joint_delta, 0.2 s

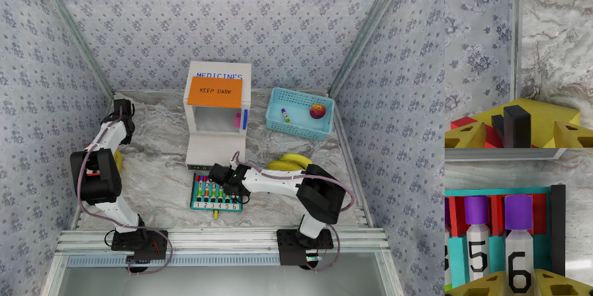R joints 62 97 58 -43 17 64, 192 -55 54, 32 -3 -95, -7 -100 0, 15. L joints 5 100 71 -35 -34 18, 388 448 132, 28 60 -75, 5 -79 -62, 42. Camera -161 -1 978, 50 0 -86, -1 -100 0

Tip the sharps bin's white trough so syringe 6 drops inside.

R501505496514500497485 L517533526490502497501
